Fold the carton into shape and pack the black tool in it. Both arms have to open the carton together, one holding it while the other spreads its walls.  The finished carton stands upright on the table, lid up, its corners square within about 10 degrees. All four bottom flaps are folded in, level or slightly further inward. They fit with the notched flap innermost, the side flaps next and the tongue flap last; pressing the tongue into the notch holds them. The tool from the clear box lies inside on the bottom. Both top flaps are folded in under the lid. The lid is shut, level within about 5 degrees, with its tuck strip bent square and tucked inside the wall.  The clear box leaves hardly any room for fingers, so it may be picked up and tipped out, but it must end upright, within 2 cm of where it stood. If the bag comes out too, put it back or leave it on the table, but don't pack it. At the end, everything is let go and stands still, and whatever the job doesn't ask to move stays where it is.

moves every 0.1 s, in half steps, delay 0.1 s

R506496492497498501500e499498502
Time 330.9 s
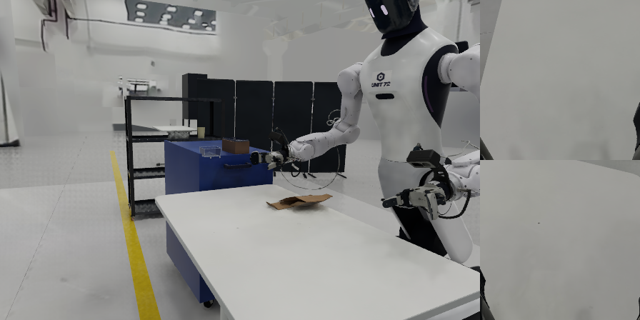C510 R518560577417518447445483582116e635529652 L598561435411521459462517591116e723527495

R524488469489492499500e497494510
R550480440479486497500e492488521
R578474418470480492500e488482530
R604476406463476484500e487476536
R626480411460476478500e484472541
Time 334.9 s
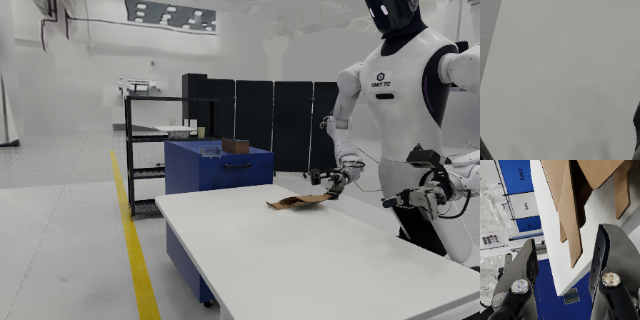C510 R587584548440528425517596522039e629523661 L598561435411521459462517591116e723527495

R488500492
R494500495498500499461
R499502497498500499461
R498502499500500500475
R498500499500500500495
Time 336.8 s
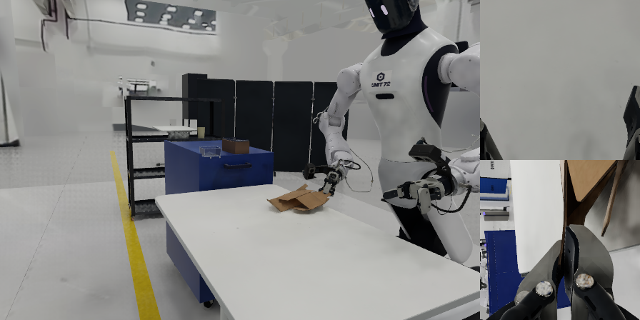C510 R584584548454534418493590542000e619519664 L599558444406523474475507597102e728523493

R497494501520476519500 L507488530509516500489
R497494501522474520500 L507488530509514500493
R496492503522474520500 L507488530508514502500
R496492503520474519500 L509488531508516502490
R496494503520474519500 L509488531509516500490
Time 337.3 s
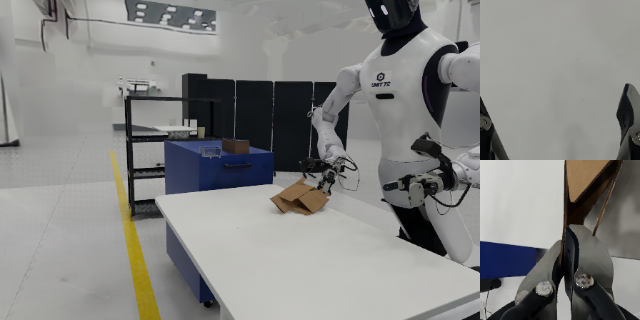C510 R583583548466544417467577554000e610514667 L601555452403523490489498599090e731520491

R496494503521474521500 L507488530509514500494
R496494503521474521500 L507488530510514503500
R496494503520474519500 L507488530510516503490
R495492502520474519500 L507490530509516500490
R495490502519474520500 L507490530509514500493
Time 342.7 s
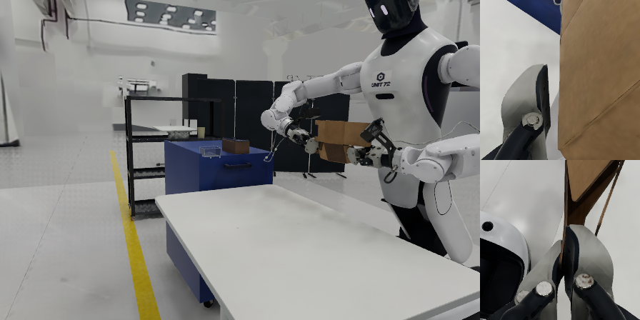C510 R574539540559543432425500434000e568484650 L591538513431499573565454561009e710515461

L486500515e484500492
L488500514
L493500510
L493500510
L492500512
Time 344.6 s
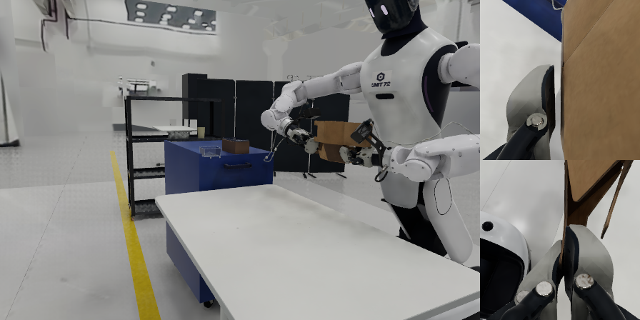C510 R574539540559543432425500434000e568484650 L586538518431499573563450559002e705516461

R504500502500506500500 L490510493522502473499
R503502499500506500500e497480505 L490512493522500473499
R504502500500506500500e496478503 L492514494522502473499
R504498502500504500500 L493512496524502474499
R502498501500506500500 L493512496524500474499
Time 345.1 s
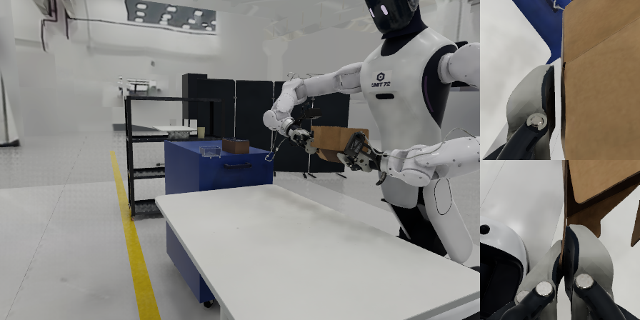C510 R575539541556543429421500438000e568481652 L584541515432500573546422543002e701515459

R502500501500506500500 L493514496524500474499
R502500501500506500500 L492514498524502474499
R502500501500506500500 L494516499524502474499
R502500501500506500500e500486504 L496516500524500474499
Re497484501 L497510501514500485499
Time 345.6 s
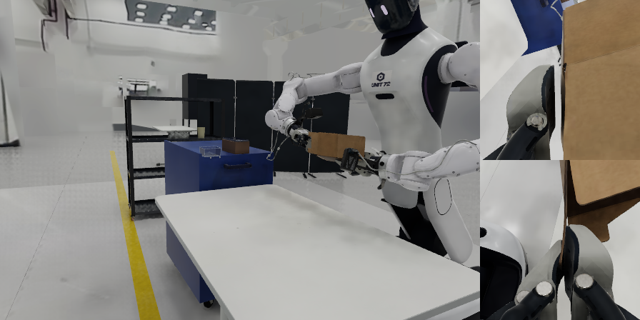C510 R575539541552543426419500442000e569480654 L583544514432501573524405523002e698515458

R502498501 L497508501512502486499
R501498498498504499500 L496510500520502478499
L497510501514500485499
R502498501500506500500 L498510504514500485499
L498512504520500477499
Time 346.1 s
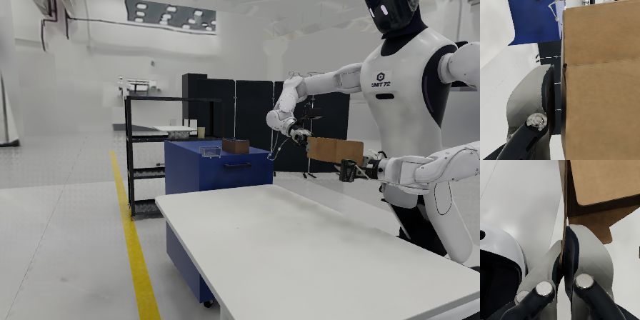C510 R575539541551543425417500444000e569478654 L582547514433501574510401511002e697516459

L500510504515500483499
L499504502504500496499
hold
hold
hold
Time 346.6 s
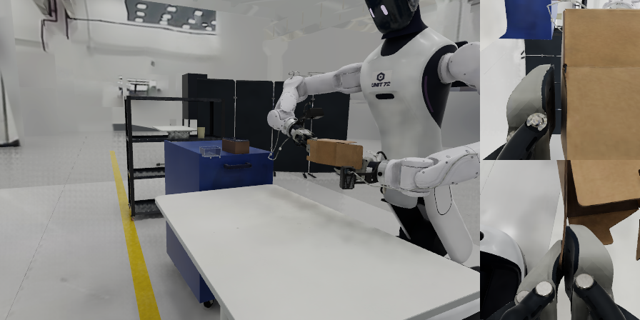C510 R576539541549543424416500445000e570478655 L582548514433501574499400501002e697517459

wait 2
R503500499500502500520
R503500499500502500520
R499502502500500500515
R495504502
R496502503
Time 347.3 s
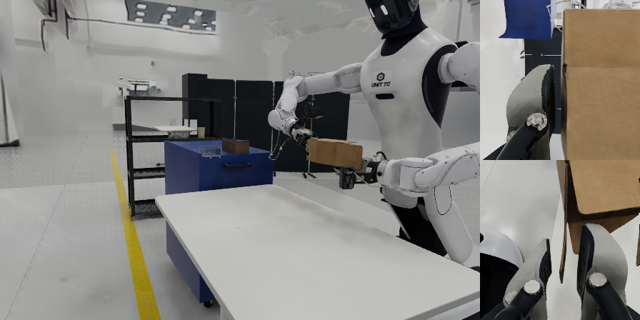C510 R576538541549542424416499446020e570478656 L582548514433501574499400501002e697517459

hold
hold
R483498525493498505500
R467494548485494513500
R468496538488498510500
R480498514485500513493 L498500499500504500499
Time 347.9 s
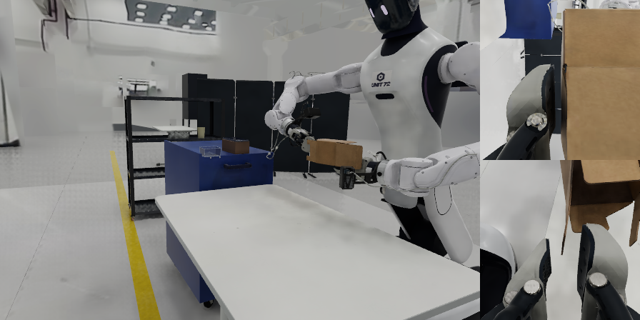C510 R572538547549540423418492444020e572477658 L582548514433501574499400501002e696517459

R485498504477498520493 L496500500500506500499
R485502499475496523500 L494500499500506500499
R487502494474496525500 L496502503501508498499
R489500490472496524495 L497502501501508498499
R491500491473496523495 L495500502500508500499
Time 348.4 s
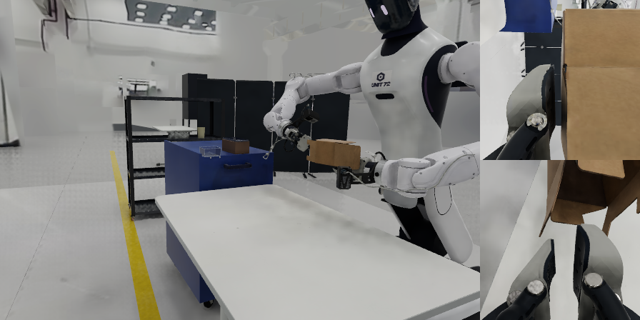C510 R569538547544532416424463446013e573479660 L581548514437501577499400501002e694517459

R491502491475496523500 L496500500500506500499
R491502491474496525500 L496500500503506499499
R488502492476496526493 L497502501501508498499
R488502492477496524493 L496502503500508500499
R489500490476496526500 L495500502500508500499
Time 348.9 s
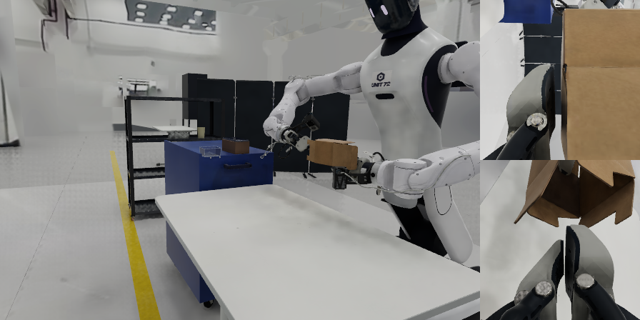C510 R566538545541523412437438454001e573481658 L580548514441501581499400501002e690518459

R489502490476496526500 L496502503501508498499
R487502491476496526500 L496500500501508498499
R485502490478496527500 L496502500500508500499
R485500490478496527500 L496500500500506500499
R486500488478496527500 L497500501500506500499
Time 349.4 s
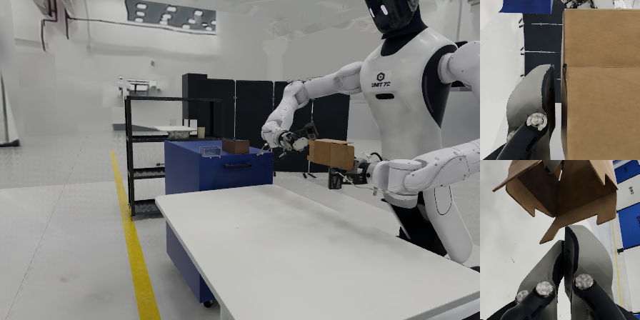C510 R563538543540512409459414470000e571485654 L579548514447501585499400501002e685518460

R485502490478496527500 L497502501501508498499
R485500490477496529500 L495502502503508499499
R485500490480496528500 L495500502500508500499
R487500491483496525500 L497500501500508500499
R490500493487498518500
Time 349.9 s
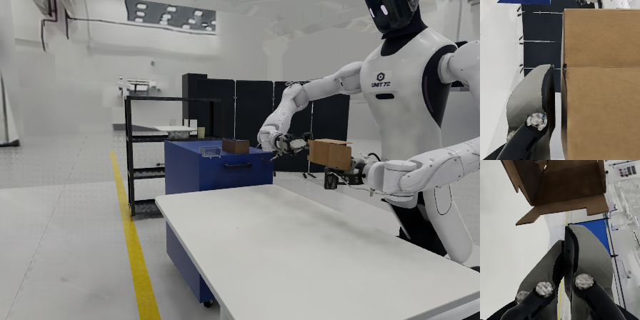C510 R559537540541504409483402488000e569488650 L578549514452501588499400500002e681518460

R490500493488496514500
R490502493488494516500
R487500491487494518500
R490500493491494513500
R496500496497498505500
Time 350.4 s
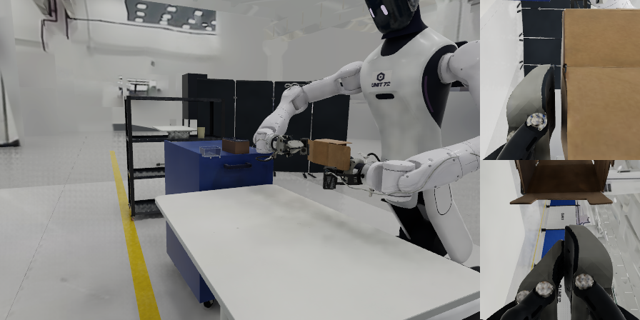C510 R557537539544501410498400498000e568491645 L578549514453501588499400500002e680518461

hold
hold
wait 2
R506500470
R513502442
R517500448
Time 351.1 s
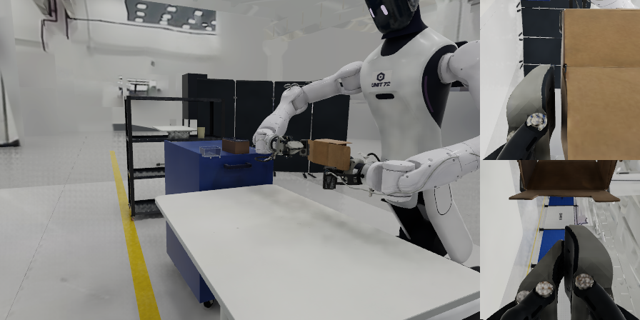C510 R556538535544501410500400499000e567492643 L578549514454501589499400500002e680518461

R534500477
R554502491498500499500
R565500490
R563502489
R543500485
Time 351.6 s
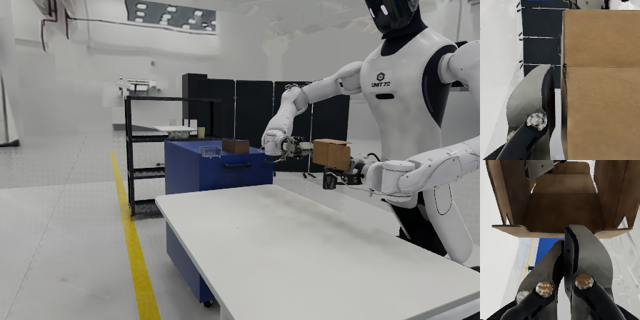C510 R567538528544500410500400500000e567492642 L578549514454501589499400500002e680518461

R525502486
R515502483
R517502484
R512502490
R506502496
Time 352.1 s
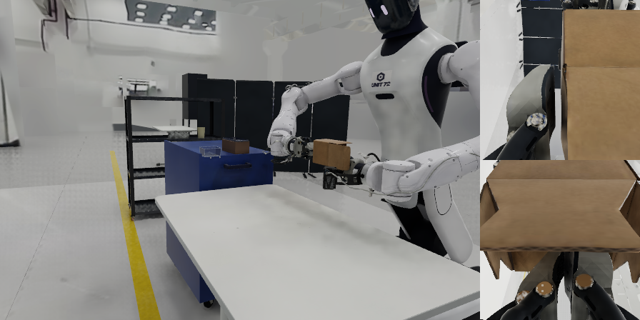C510 R572537525545500410500400501000e567493642 L578549514454501589499400500002e680518461

R496502527501500498514
R488502556501500498514
R488504547502500501511
R496504531502500501525
R501500530500498500524
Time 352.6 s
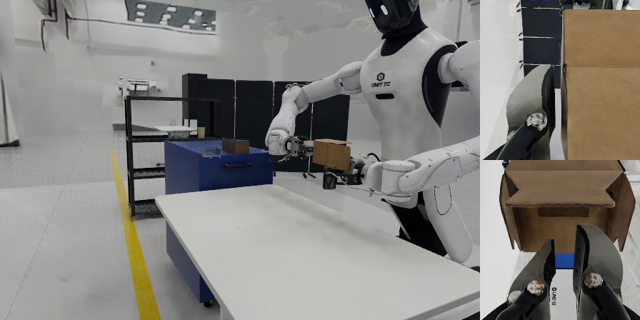C510 R570538532545500411500400500018e569491646 L578549514454501589499400500002e680518461

R498502532500500500538
R499502529500500500526
R503502517501500498540
R501502507501500498540
R504502502500500500540
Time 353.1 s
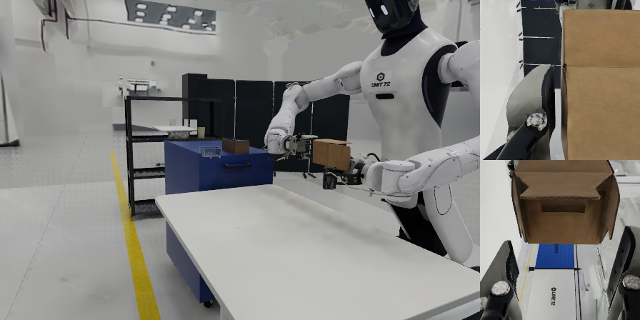C510 R570537538545500411500400500078e570490650 L578549514454501589499400500002e680518461

R502504501500500500527
R502502501501500498514
hold
hold
hold
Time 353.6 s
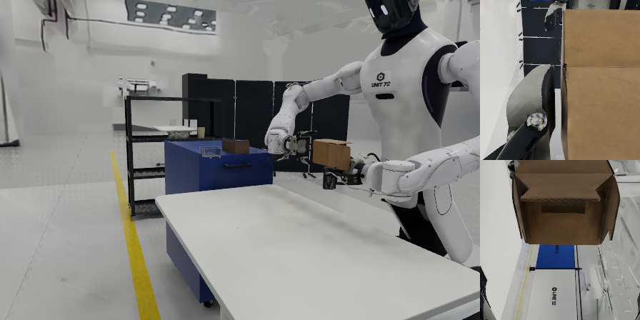C510 R570538538545500411500400500114e570490650 L578549514454501589499400500002e680518461

hold
R515500474
R530500448
R529496454
R513496482497498501481e501514494
R499500497499500502481e505510503
R497500501500500500468
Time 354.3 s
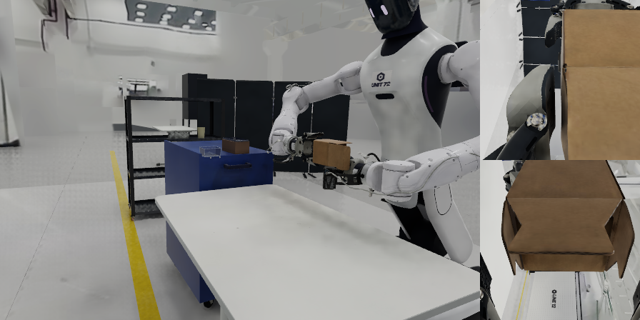C510 R574538531545500411500400500103e569492647 L578549514454501589499400500002e680518461

R495498502500500500478
R495498502500502500468
R494500504500502500478
R495500502500500500468
R496498503500500500478
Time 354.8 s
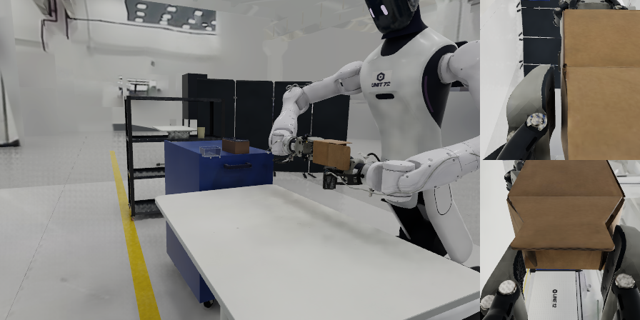C510 R574538532545500411499400500054e569492647 L578549514454501589499400500002e680518461

R500498491500500500477
R507496481499500502487
R510496476497500501493
R510494476
R506496483
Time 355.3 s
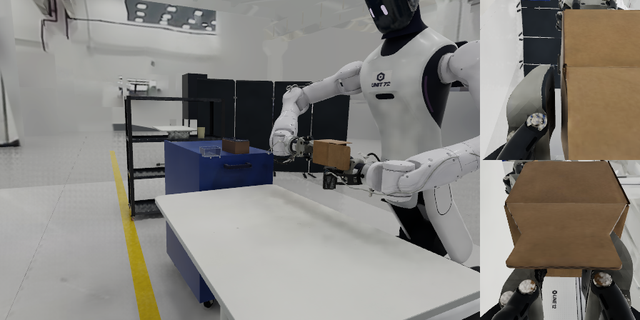C510 R575538530545500411500400500027e569493646 L578549514454501589499400500002e680518461

R502498492
R488498525500500500484
R474498552500502500484
R463500566502504501491
R476500539
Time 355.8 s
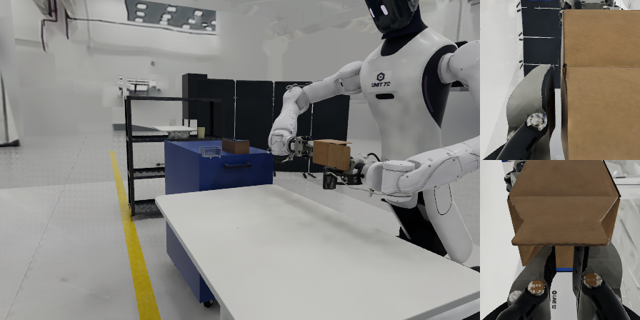C510 R573538535546500411499400500012e570492649 L578549514454501589499400500002e680518461

R490500542499502502489
R502496559497500501489
R500500558
R526500542
R552498535
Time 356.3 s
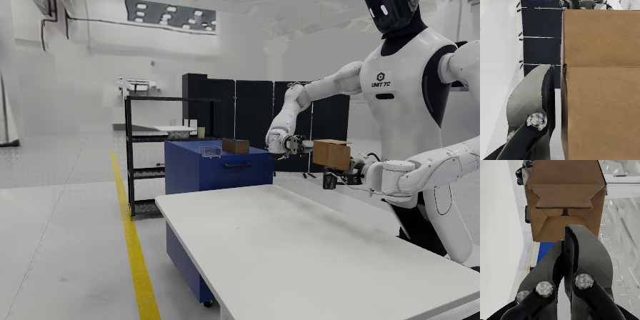C510 R572538547545500411500400500000e574488656 L578549514454501589499400500002e680518461

R567500535
R541498520
R536498491
R544498466
R512498461
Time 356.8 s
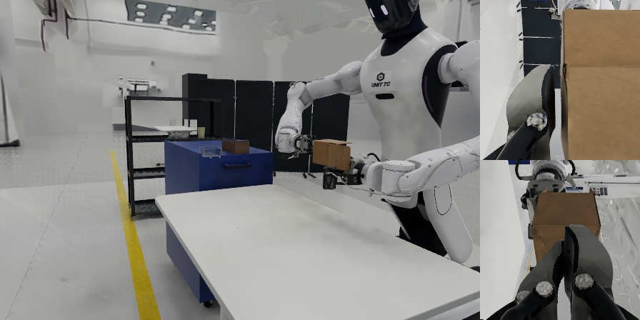C510 R584538550544500410500400500000e577486661 L578549514454501589499400500002e680518461

R468496462e488526474
R437498460e485526468
R438498458
R451498454
R459496447
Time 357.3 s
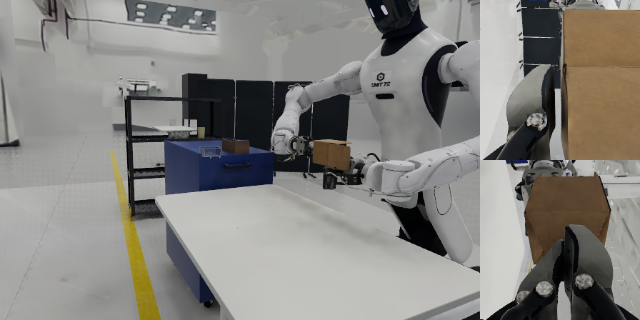C510 R576538541545500411499400499000e574491655 L578549514454501589499400500002e680518461

R481496444
R496496445
R507496454
R510494462
R508496475
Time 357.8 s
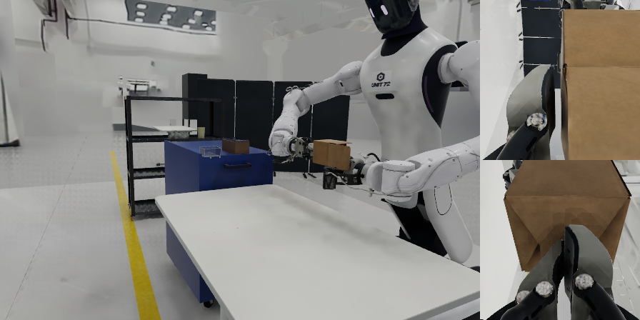C510 R574538529545500411499400500000e570495646 L578549514454501589499400500002e680518461

R507494481
R509494482
R510494480
R509494482
R509494482
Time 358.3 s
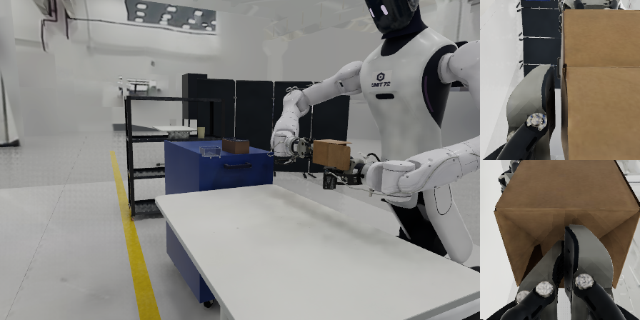C510 R575538525544500410500400500000e569496644 L578549514453501589499400500002e680518461

R508496488
R508496493
R504496496
R504496496
R496496512
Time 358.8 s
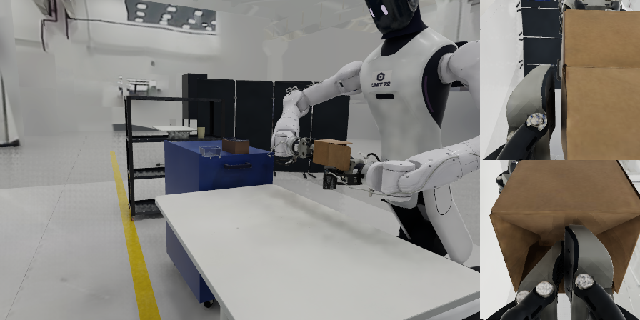C510 R576538524544500410500400500000e569496643 L578549514454501589499400500002e680518461

R488496530
R476498553
R471500559
R472500553
R477498542
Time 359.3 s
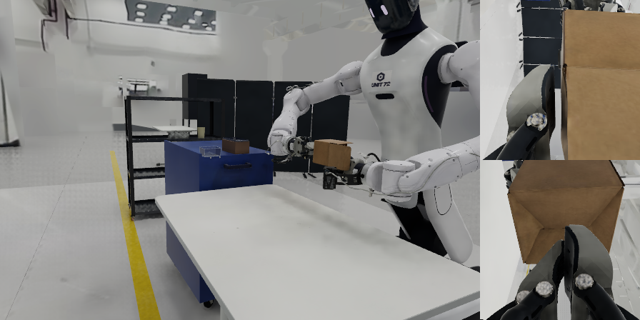C510 R572538534545500411499400500000e571494648 L578549514453501589499400500002e680518461

R481498535
R484500528
R487500522
R488500519
R490498515
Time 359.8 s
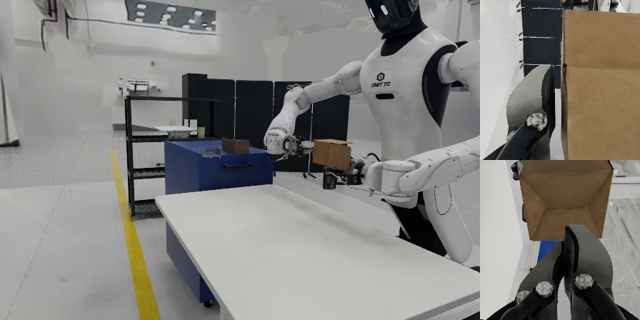C510 R569538541545500411499400500000e572492652 L578549514453501589499400500002e680518461

R491498513
R491498513
R488498514
R490498511
R493498505
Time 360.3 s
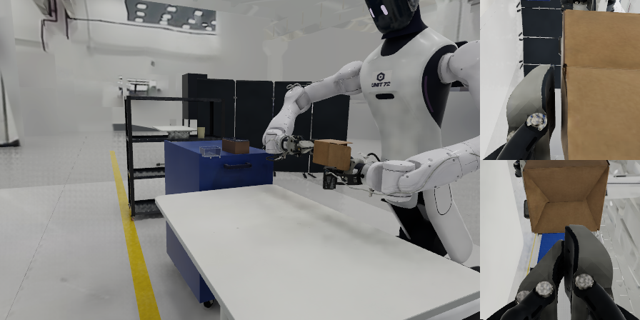C510 R568538545545500411499400500000e573491654 L578549514453501589499400500002e680518460

hold
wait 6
R490502502511502487514 L499502502498494486499
R480502504521506475507 L499506502497490470499
R476500504524508474505 L504508500496490467499
R480500504524506474500 L504506502496490467499
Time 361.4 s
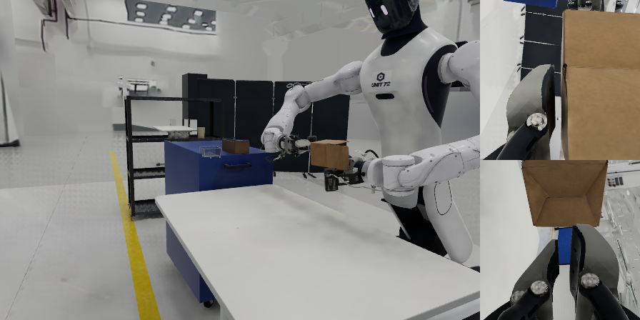C510 R565538546543503410490401492008e573490655 L577549514450507586488401501002e682517459

R480500504525506472500 L505506503496488467499
R480498504525506472500 L505504503496488467499
R480498504524506474500 L505506503494490466499
R479498503524506474500 L502504501494490466499
R477500502525508472500 L501504498493488470499
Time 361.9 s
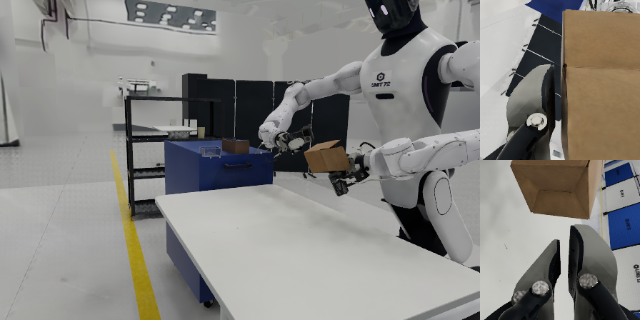C510 R559539547539514409461413470006e573486657 L578552515447529580454411501002e687513455

R477500502526508475500 L501504498490488471499
R476502504526506475500 L500506500486490469499
R476500504524506474500 L498506499486492471499
R475500501525508472506 L497506501482492473499
R478500500525508472506 L499508502479492474499
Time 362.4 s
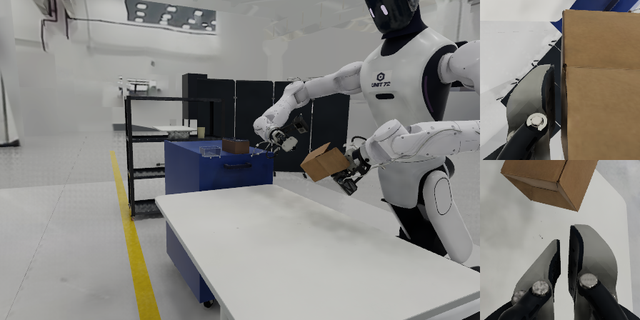C510 R553539548538525411439435455007e572484656 L578555515451553569429430505002e685512454

R477500502524508474500 L498506504478492476499
R476502504524508474500 L496508503478494478499
R476502504524510474500 L496510503475496479499e446462478
R474500503524510474500 L498514504473496478499e431430459
R473500505524512474500 L501520494468500480499
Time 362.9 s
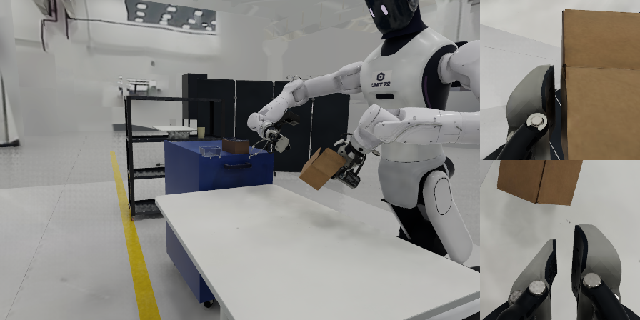C510 R547540550539535415421465450011e571482655 L578559516462576553414450511002e676509454

R472500506523512476500 L501520494468500480499
R474500507523514476500 L499520497468500480499e420438494
R471498506523516476500 L498520495467502481499e420442505
R471498508523516476500 L499520493467500481499
R471500510522516478500 L498522495468498480499
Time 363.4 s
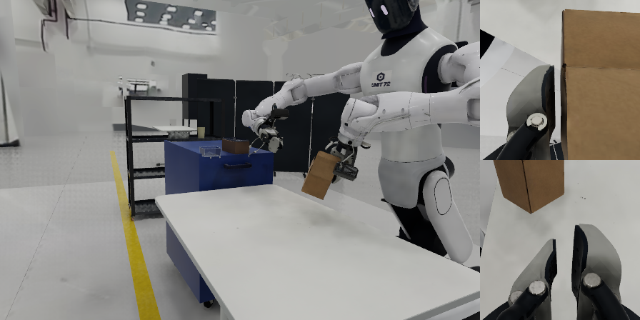C510 R540540552536543417409496458011e569479653 L579565515479594528406472522002e656494452

R470502516526518479500 L498526499468500480499e420458536
R469502518526520479500 L497528496468500480499e416450543
R470502521525520481500 L495544491472496480499
R470502521524522483500 L495558491476492481499
R468500520524524483507 L499546493486494488499e459486538
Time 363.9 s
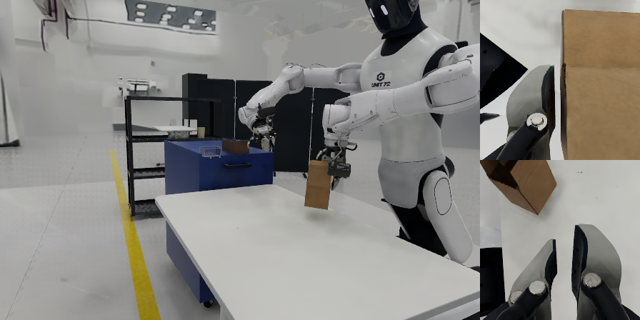C510 R531540555530552420405523479011e565465647 L579573515497600503403496523002e639487461

R468500520521524484507 L501528498e476478517
R468498520520526486500 L496518489
R467498522521528488500 L498518495
R470496521521528490500 L501512498500500500521
R470496521521528490500e510488516 L503506499501500498521e487470505
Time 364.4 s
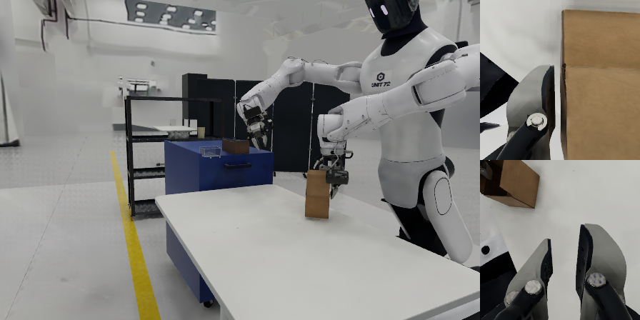C510 R522540561518563425408538510018e565458647 L579580514500600498403500522004e633485466

R474496521518526491500e511494519 L501472498500500500515e485444499
R477492515512524493500 L495438488
R483494512511518496500 L495436493
R479498516513522495500 L503446495496506509500
R472498522517530493500 L510450494493512514500e509442482
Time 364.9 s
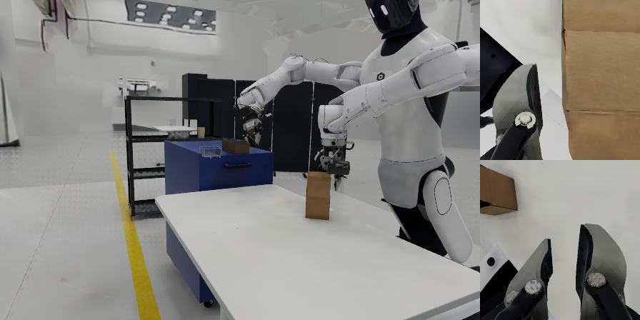C510 R515539565507572431415540534018e567455649 L580572515500600499403501522021e632476465

R471494523519532494500 L517468493488520519513e511448483
R472494522519530494500 L520486486483524525513
R472494522519530494500 L529498490484524523508
R470496521519530494500 L530498493487524522500
R470494521519530494500 L528496494486524524512
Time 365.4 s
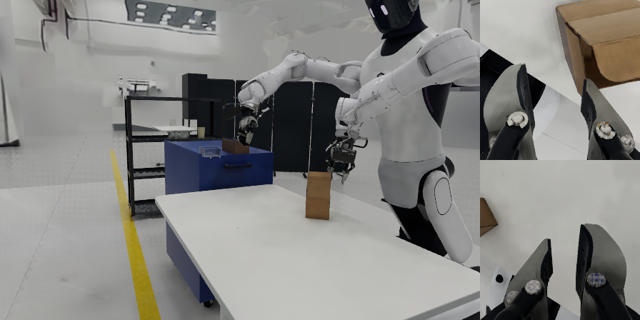C510 R506539572491584446435537567018e568451649 L583565513477597488411484542033e635468460

R469494523519530494500e495494488 L528498494486524524512e510490489
R467494522518532495500e494496486 L527502495485524522507e508494493
R468496520516532495500 L524504492485524522500
R472496522517532493506 L521508495487524522507
R470496525518532495506 L522512495485522522507
